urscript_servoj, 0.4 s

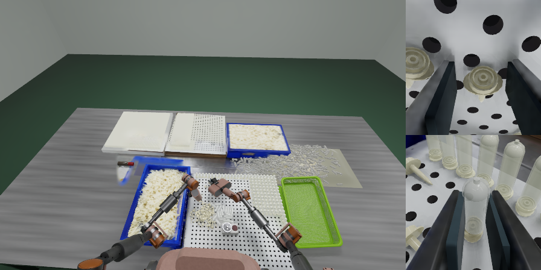R joints 143 -89 -142 -45 53 24 -16, 687 3 40, 67 56 -48, 64 -77 1, 12. L joints -124 -105 126 -65 -15 86 -157, 580 81 17, 12 -24 -96, 88 47 -1, 30. Camera -58 7 1268, 71 5 -71, 6 -100 -1
servoj([2.4888, -1.5501, -2.4816, -0.7831, 0.9261, 0.4274, -0.2765]) # right
rq_move(215) # right
servoj([-2.1582, -1.8263, 2.1912, -1.1289, -0.2676, 1.4985, -2.7409]) # left
rq_move(155) # left

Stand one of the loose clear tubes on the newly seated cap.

servoj([2.4897, -1.5556, -2.4876, -0.7708, 0.9415, 0.4183, -0.2866]) # right
rq_move(232) # right
servoj([-2.1533, -1.8222, 2.1981, -1.1408, -0.2585, 1.5009, -2.7431]) # left
rq_move(157) # left
